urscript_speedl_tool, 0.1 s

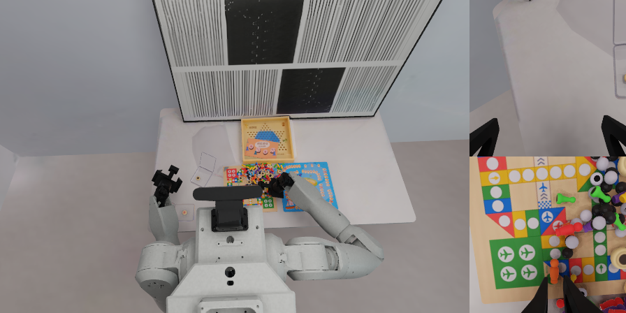R 170 1374 478, -31 95 1, 4 0 100, 14. L -353 1250 533, -2 63 78, 86 41 -31, 89. Camera 1420, -1 89 46, 100 2 0

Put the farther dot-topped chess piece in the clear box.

speedl(in_tool([0.003, 0.012, -0.007, -0.14, 0.01, 0.28]), a=5) # right
rq_move(161) # right
speedl(in_tool([0.000, 0.000, 0.000, 0.00, 0.00, 0.00]), a=5) # left
rq_move(2) # left
